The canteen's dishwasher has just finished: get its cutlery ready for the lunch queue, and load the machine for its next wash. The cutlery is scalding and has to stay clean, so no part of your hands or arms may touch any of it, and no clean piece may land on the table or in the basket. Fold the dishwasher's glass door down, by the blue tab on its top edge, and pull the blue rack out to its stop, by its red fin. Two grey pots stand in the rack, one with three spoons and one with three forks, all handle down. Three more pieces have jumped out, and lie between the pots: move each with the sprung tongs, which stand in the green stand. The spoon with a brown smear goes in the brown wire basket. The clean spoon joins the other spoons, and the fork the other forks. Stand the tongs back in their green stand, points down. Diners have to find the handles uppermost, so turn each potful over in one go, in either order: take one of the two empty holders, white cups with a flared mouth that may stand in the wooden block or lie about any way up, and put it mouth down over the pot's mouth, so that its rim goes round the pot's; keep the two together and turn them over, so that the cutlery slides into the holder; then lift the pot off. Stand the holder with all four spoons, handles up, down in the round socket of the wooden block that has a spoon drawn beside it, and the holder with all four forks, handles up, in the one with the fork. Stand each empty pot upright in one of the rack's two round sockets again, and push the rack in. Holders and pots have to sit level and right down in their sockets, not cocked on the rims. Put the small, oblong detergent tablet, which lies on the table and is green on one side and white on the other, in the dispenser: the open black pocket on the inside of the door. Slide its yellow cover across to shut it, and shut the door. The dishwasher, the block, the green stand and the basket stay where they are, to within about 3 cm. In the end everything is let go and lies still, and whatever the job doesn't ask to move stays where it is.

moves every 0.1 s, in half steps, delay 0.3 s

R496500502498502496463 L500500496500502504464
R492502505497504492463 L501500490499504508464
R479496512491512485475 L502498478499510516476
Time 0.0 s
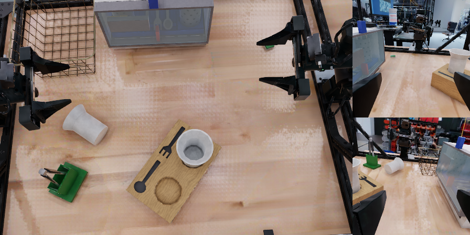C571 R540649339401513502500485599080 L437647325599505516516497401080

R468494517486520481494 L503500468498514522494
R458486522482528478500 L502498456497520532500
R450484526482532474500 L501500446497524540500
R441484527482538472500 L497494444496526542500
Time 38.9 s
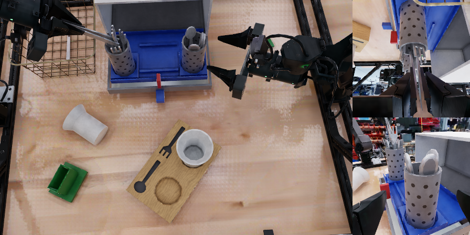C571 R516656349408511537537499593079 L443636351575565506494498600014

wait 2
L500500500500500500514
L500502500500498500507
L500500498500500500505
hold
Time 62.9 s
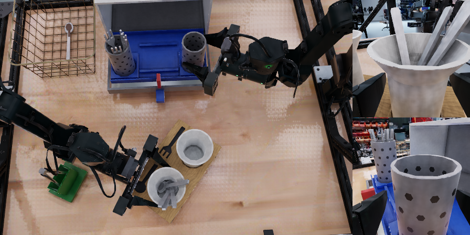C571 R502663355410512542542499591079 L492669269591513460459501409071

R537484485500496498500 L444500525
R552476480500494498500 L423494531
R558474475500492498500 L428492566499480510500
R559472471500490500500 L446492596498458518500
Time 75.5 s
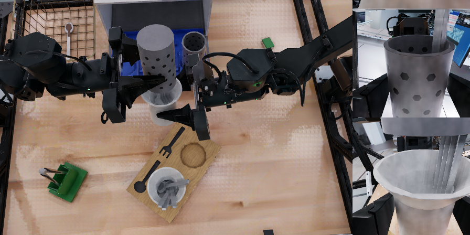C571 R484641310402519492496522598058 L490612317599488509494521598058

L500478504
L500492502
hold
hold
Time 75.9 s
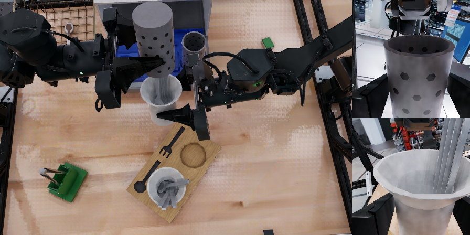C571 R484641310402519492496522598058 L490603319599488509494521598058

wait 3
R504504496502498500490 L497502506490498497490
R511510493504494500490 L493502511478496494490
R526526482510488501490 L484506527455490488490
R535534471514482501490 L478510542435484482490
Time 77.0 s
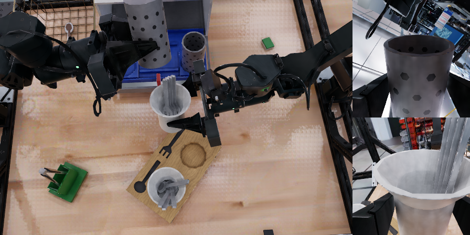C571 R491647305404519482484514598058 L486603326596484525490560579058

R533550447514474505490 L472536544423482467490
R514544449507480507490 L474540542425480465490
R502542472504490504490 L474548540425480463490
R501542490 L475552538427478462490
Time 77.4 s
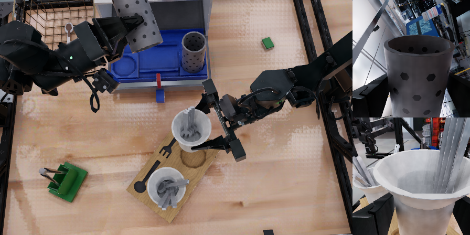C571 R500656295409520465465502594058 L481607335588484544496591542058

R500538500 L475562534429476460490
R500530500 L475566532429476458490
R500524500 L475568530434474454490
R502520500 L475568528436472452490
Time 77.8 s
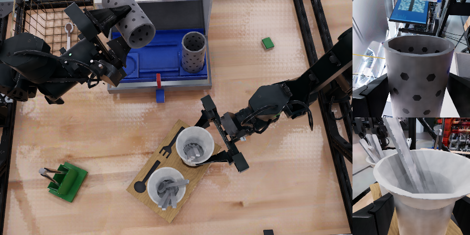C571 R501665290411519459458499591058 L475617344574492566522597487058

R502512500 L476568526440470447490
R500508502 L476568526445468445490
R500506502 L474566522451464442490
R500504500 L472566520457462442490
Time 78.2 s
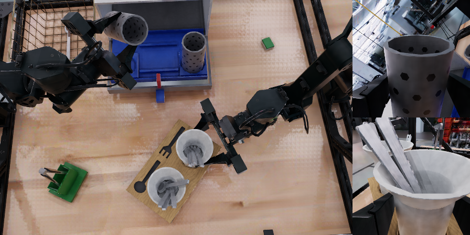C571 R501668290411519459458499591058 L470631349559504581557569455058

L473560516467464445490
L473554512474464450490
L475550510483468460490
L477544506491472467490
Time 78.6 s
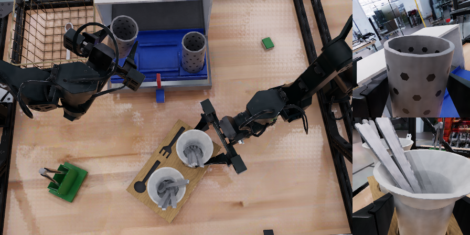C571 R501669290411519459458499591058 L465643353542510590585531457058

L486552503498482482490
L494560501501492492490
L500552500
L500538500
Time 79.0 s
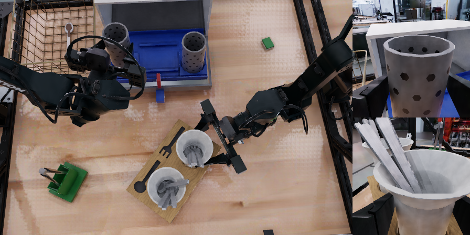C571 R501669290411519459458499591058 L460653355525512596597502474058

L500524500
L500516502
L500508502
L498504500
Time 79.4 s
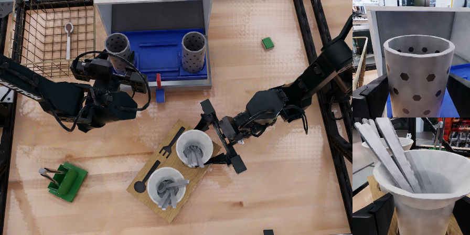C571 R501669290411519459458499591058 L460662355524511597597501476058

hold
hold
hold
hold
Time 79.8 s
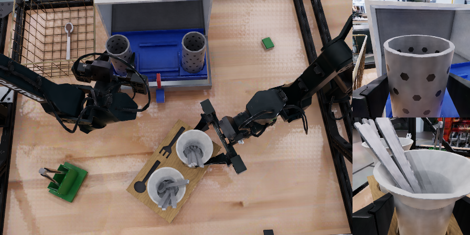C571 R501669290411519459458499591058 L460663355524511597597500476058

R502500500500500500523 L500500500500500502515
R502502502500500498523 L500500500500500502515
R502502498500498498518 L500500498500500500512
hold
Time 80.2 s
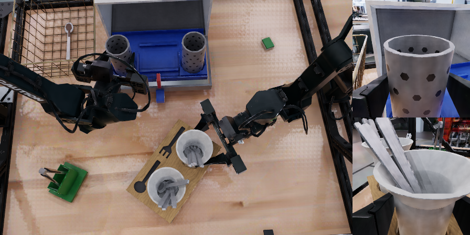C571 R501669290411519459458499591060 L460663355524511597597500476059

R515498507 L497494490500504500500
R531496519 L494490481500508502500
R562494531498502498500 L484480458498518502500
R583488541 L477470440498524500500
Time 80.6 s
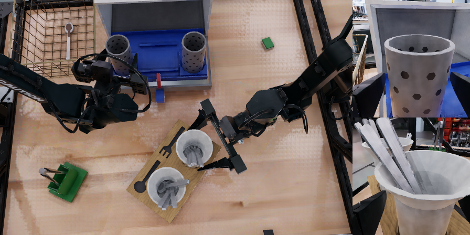C571 R502669290411519459458499591080 L459663355524511597597501476071

R573496561497512484500 L477470438496526500500
R552506575495520469500 L483474446494522499500
R538516592491532459500 L503490460484514499500
R535518601489540459500 L523502468474506498500
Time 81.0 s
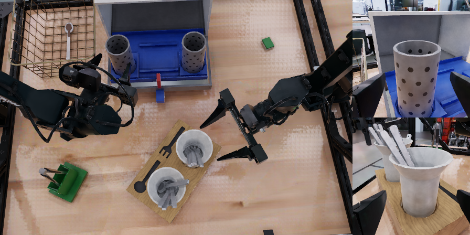C571 R514666297410519460459500591080 L456658345536512592593501464071

R539518608485546461500 L542512474460498499500
R540516616485552463500 L557514473452492502500
R550516621485558461500 L562518481447486507500
R555512625488564459500 L563518487449482512500
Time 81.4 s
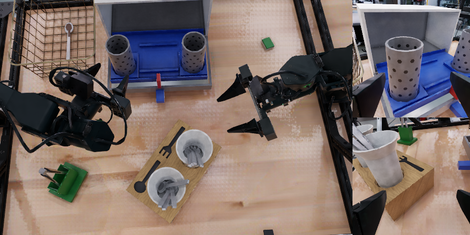C571 R522668316411541480484514598080 L458657338543524587590495457071

R565510626488568459500 L561518491449482514500
R570508622489568461500 L559516493449480514500
R576506619489568461500 L553516495451480514500
R580504615491570461500 L547516496451478514500
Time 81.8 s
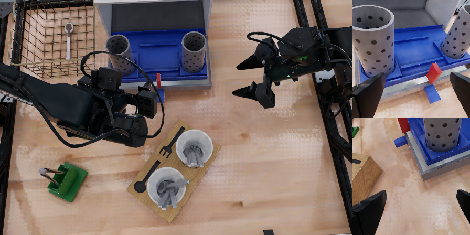C571 R533671341424564511530521593080 L470661334532556577595487470071

R587508612489572461500 L533518495452476516500
R589508608487572461500 L522518496456476518500
R569534580487554469500 L510532499471482516500
R548558552488536477500 L504542504483488513500
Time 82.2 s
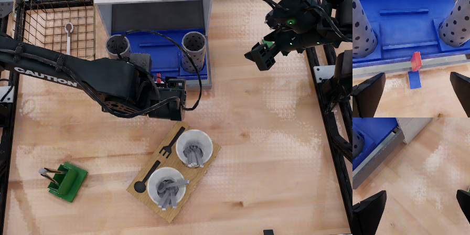C571 R548672365456582536575512566080 L481665333514581556599490489071

R524558522493516489500 L498540504493494507500
R509542507498506498500 L500528504
R500522498 L500512502
R500506500
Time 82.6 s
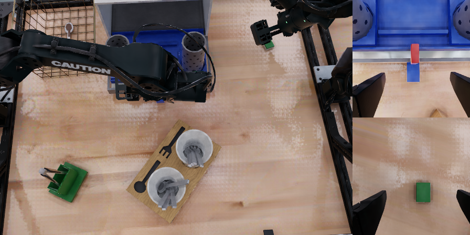C571 R561679379486591539593499537080 L483672333500591541600500502071

hold
hold
hold
hold
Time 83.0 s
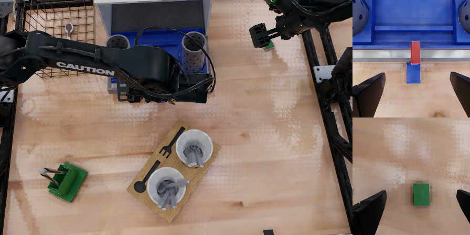C571 R561683380486591540594499535080 L483675333499591541600500502071

hold
hold
R500510498494500497467 L498500500500500500460
R502518498490498495467 L498500502500500500460
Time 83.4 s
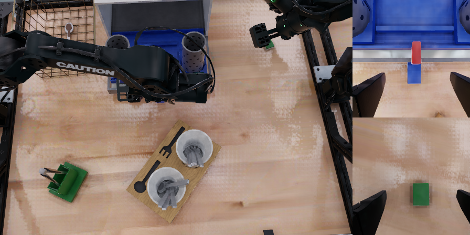C571 R561683379486591539594499535080 L483675333499591541600500503071

R502532496486498495478 L498500500500500500460
R502538498484500495500 L500500500500500500460
R502536500490500495500 L500500500500500500472
R500528500 L500500502500500500489
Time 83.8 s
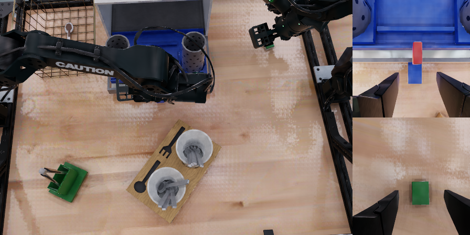C571 R561686379488593535594498535049 L483674333499591541600500503034

R500522500 L501500516504500500500
R502518500 L498500528508500501500
R502510500 L497498558520500500500
R500504498 L497498582532500501500
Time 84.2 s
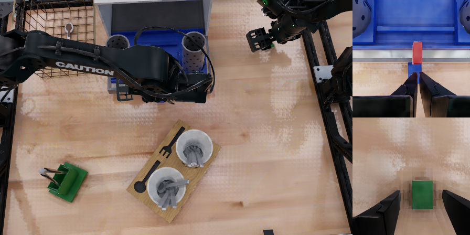C571 R562692379490595530593498536047 L483674334499591541600500503000

L496496598540498501500
L493494600542498502500
L496496596542498502500
L494496592540498503500
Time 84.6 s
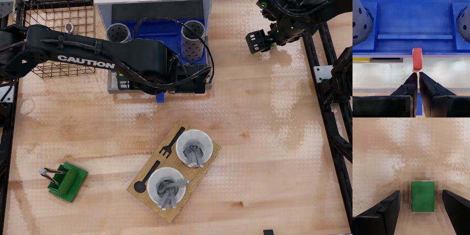C571 R562694379490595530593498536047 L482674346499584555600500503000

L496496572530498503500
L497498554522500502500
L499496538516500499500
L499498532512500501500
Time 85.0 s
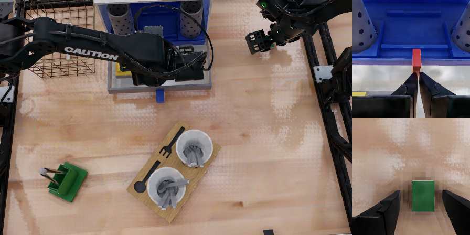C571 R562694379490595530593498536047 L481674364498566575600500503000

L498498518506500501500
L499498508
L499498506
L497500506
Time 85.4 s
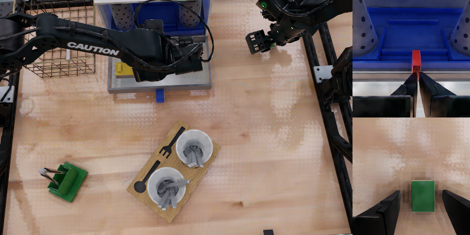C571 R562694379490595530593498536047 L481674371498558581600500502000

L497498506
L497498506
L499498506
L499498506
L498498504
L498498504
hold
L500498504
L498500504
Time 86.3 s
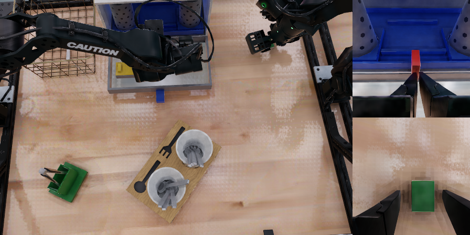C571 R562694379490595530593498536047 L481674371498558581600500502000

R500500500500500502467 L498494496502498500540
R500498500500500502467 L499488490502498500540
R502500500500500500479 L501476470500500500540
R500498500500500500490 L502468452498502500531
R500484500500500500489 L493466443494514499518
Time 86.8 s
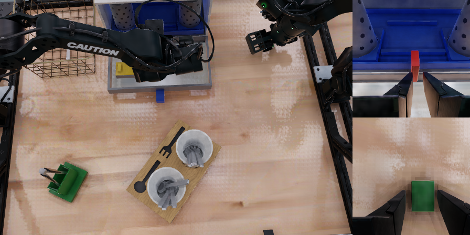C571 R562694379490595530593499536030 L481673371498557582600500503019

R498466502500500500489 L483470446492526499507
R482436494504494496490 L472474455490536501500
R467414487509488491490 L464476457488540505500
R432414476517474487490 L458478456488546505500
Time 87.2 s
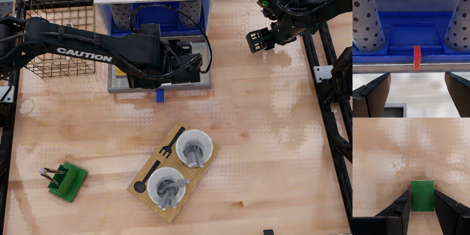C571 R562692379490595530593499536025 L480667363502559581600500498059

R409428466521464486490 L454476456490550505500
R393438461523458486490 L454478454492552501500
R391442464525456486490 L452478456494552499500
R389450464525456484490 L454476454498554496500
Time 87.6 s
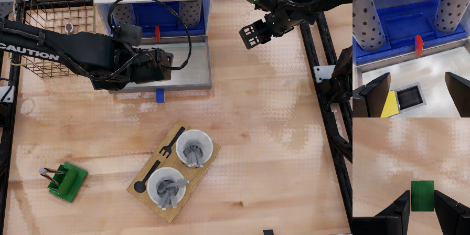C571 R552677376492593536587489547025 L472661355523565572595501469060

R386454466523456484490 L454474454501554492500
R383464466517458483490 L454474456503554488500
R380470468515458485490 L456474456503554488500
R379484465505460488490 L456472456507552485500
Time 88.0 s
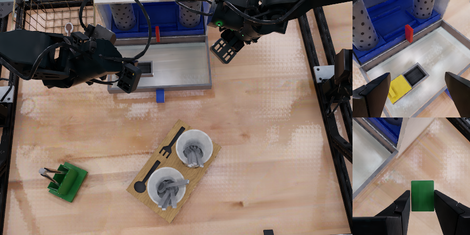C571 R529666368488587548567471568025 L463656346548567557578497437060

R377492465497462492490 L456472454510550481500
R376504467484462497490 L456474456512548479500
R376512467476460500490 L454472454514546477500
R378524473464452501490 L458472456514542475500
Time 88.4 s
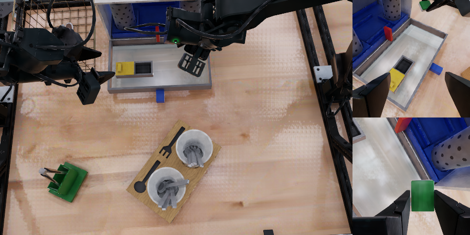C571 R504661361482585550542461582025 L454650338572559537550493414060

R380530476454446502490 L459474460516538475500
R417546487460454501490 L467478469514530479500
R449556492470464501490 L474482474512524483500
R480554498484484499490 L483488483507516489500
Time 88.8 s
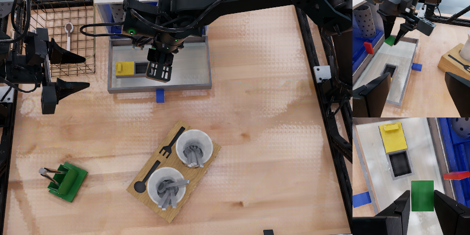C571 R479666355471592524515479597025 L445644330588543517521496402060

R494538501496496500490 L489494487505510492500
R500518502 L495498492502506496500
R500506502 L498502496
hold
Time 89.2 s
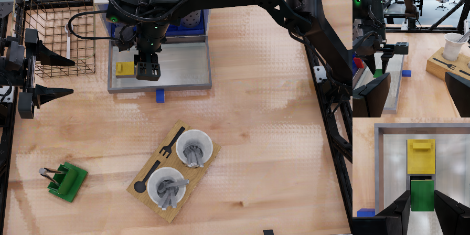C571 R471677354469595500495498600025 L441640325594533506506500400060

hold
hold
hold
hold
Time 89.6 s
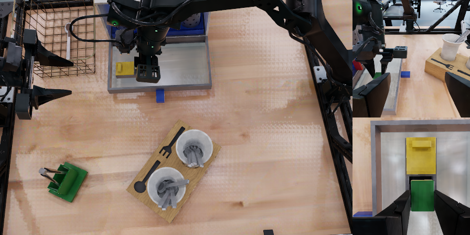C571 R470678354468595501496497600025 L440640325595531505505501400060

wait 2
R500508500500498502490
R502514500500500504490
R502520500499500506490
R500522500
R500518502
R500516502
R500510500
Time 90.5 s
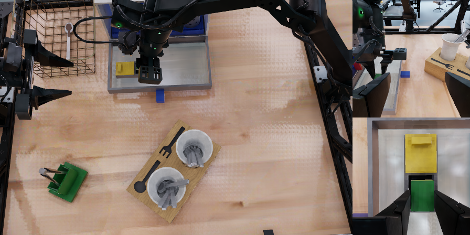C571 R471681354466594501495497600025 L440640325595531505505501400060

R500506500
hold
hold
hold
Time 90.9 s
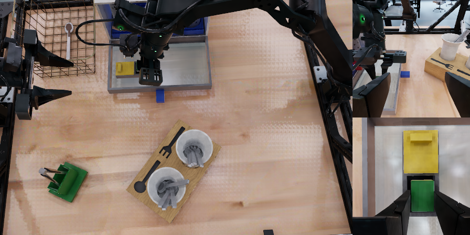C571 R471683354465594501496497600025 L440640325595531505505501400060

R500500500498500502514
R500500500498500502514
R502500500500500500511
hold
R500486502
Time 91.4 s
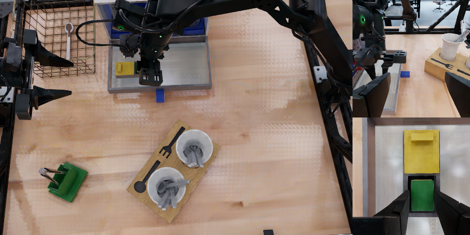C571 R471684354465594500495498600036 L440640325595531505505501400060

R500472500
R478472498502500504500
R456480498501502508500
R438488497503502510500
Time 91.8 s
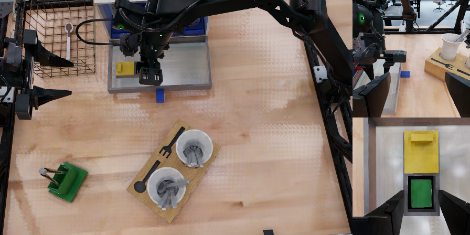C571 R471681354465594500496498600037 L440640325595531505505501400060

R436498496503502508500
R448508498501502506500
R462516497
R480522498
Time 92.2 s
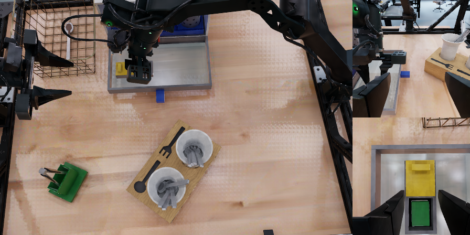C571 R462678354460592502496496600037 L440640325595531505505501400060

R494520499
R500514498
R502508498
hold
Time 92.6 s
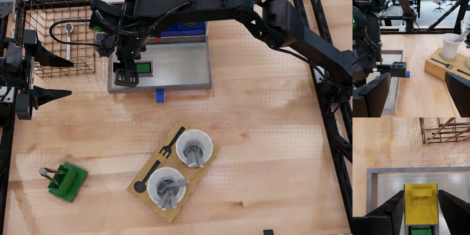C571 R455681353459591503497495600037 L440640325595531505505501400060

hold
hold
hold
hold
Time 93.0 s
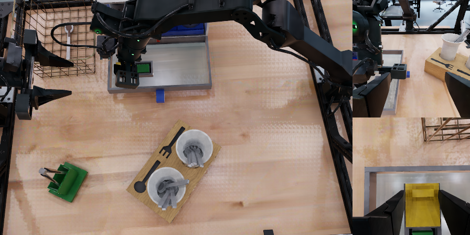C571 R455683353459591503497496600037 L440640325595531505505501400060

R500500502500500500475
R500498502500500500475
R500498500500500500485
R500498500500500500489
R516500501499500492489
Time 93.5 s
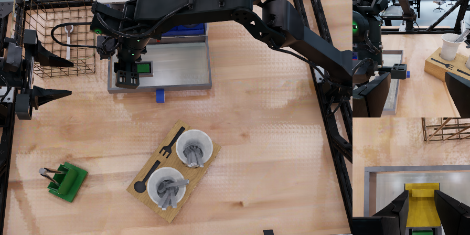C571 R455683353459591503497495600026 L440640325595531505505501400060

R532500501499500486489
R544502500498500482490
R552502502498498478490
R546502502498498480490
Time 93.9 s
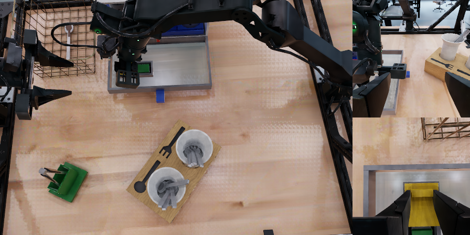C571 R457683353462592503497496600024 L440640325595531505505501400060

R538500501497500484490
R522502502499500492490
R508500501
hold
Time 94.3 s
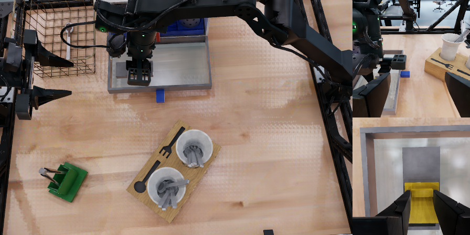C571 R466683354475597501496498600024 L440640325595531505505501400060

hold
hold
R500500500500500500517
R500500502500500500517
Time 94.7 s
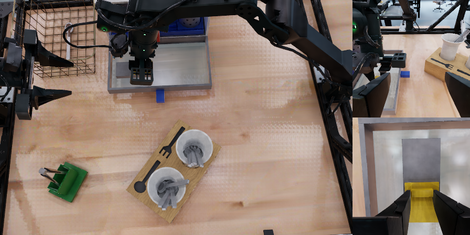C571 R468683354477597501496498600024 L440640325595531505505501400060

R500482498502500502513
R500468498502500504500
R511462491509506513500
R520466482515512517500
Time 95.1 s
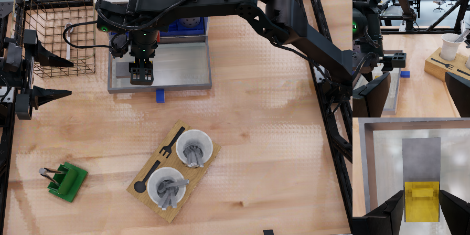C571 R468682354477597501496498600039 L440640325595531505505501400060

R534478473522518522500
R543486472524520524500
R556494475526522528500
R564496477525522530500
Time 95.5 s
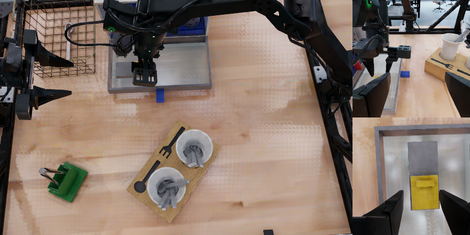C571 R471675351468594509501491600040 L440640325595531505505501400060

R572498482523520534500
R576498482521518536500
R584500481518516542500
R590498484518516546500
